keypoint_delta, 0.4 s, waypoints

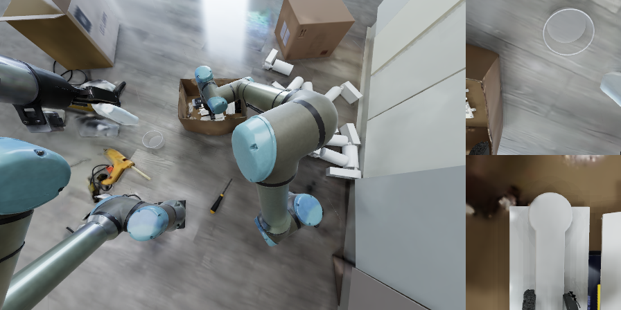R -102 738 477, 0 100 0, -24 1 97, 20. L -382 348 268, -5 89 46, -100 -1 -9, 88. Camera 771, 4 96 29, 100 -4 0

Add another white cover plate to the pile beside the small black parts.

R500460500496500521504500482 L500500500496500500504500500
